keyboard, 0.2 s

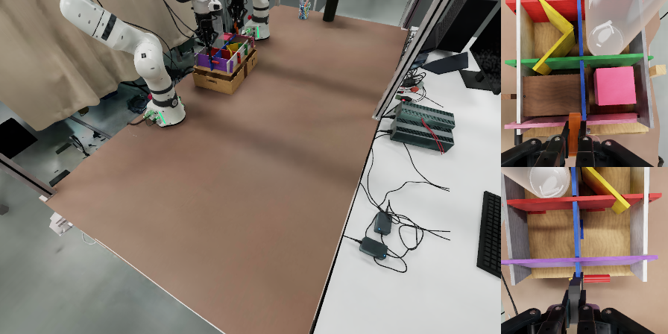R -236 606 1229, -1 100 0, 92 1 -40, 13. L -100 615 1533, -13 97 -22, -90 -2 43, 13. Camera 858, -2 81 59, 100 2 0

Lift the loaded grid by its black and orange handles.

R> f7 x12 L> f7 w1 x13
